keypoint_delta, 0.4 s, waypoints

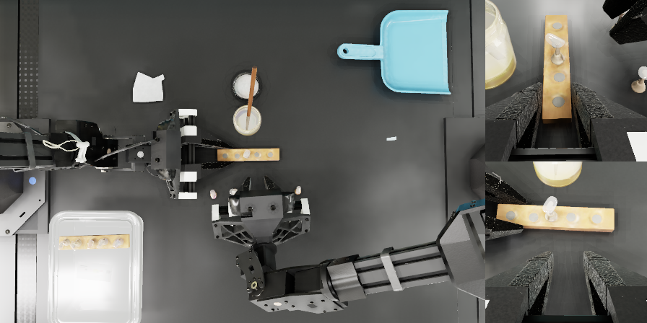R 16 738 -13, -5 69 72, 100 -1 7, 25. L -39 765 36, 92 38 0, 0 -1 -100, 20. Camera 778, -1 100 3, 100 1 0

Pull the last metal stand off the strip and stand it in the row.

R488494519495498501504499502 L500500500500500521500500480
